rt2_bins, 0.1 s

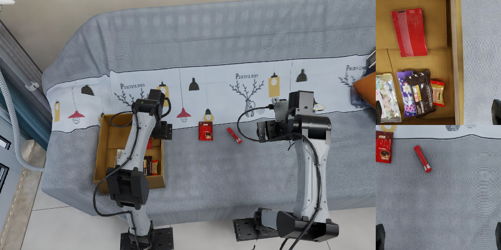R 273 -271 303, 48 1 -88, 2 -100 -1, 98. L 365 162 186, 14 11 -98, -8 -99 -12, 98. Camera -89 48 985, 53 -3 -85, -10 -99 -3

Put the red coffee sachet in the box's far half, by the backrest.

0 128 128 128 128 128 128 0 133 118 126 127 126 127 1
